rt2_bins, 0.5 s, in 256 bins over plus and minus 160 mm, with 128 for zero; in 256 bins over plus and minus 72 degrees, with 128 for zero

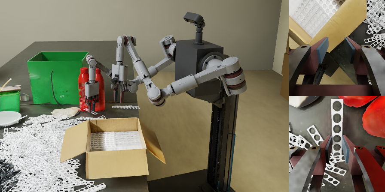R 600 -245 42, 5 -11 -99, -91 -41 0, 20. L 507 72 212, 10 13 -99, 56 -83 -5, 34. Camera 941 1678 839, -32 -88 -34, -94 34 0

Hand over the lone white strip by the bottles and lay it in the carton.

0 128 128 128 128 128 128 201 120 114 134 128 123 137 141
